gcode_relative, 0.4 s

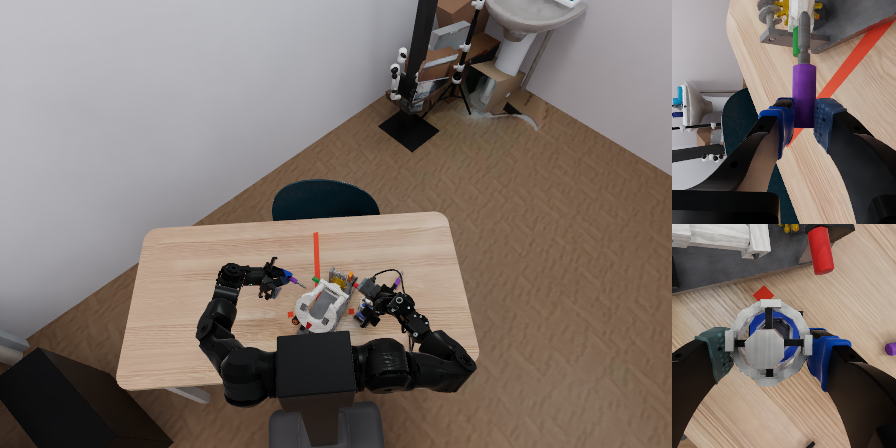R 245 -158 129, 35 35 -87, 72 -69 1, 48. L 353 90 139, 17 -85 -49, -40 40 -83, 15. Camera -162 -38 1334, 50 -3 -86, -8 -100 -1

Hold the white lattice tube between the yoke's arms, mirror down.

T1 G91 G1 X-0.9 Y4.3 Z50.1 A0.1 B-0.1 C1.0 S3.6
T2 G91 G1 X0.0 Y0.0 Z0.0 A0.0 B0.0 C0.0 S0.0
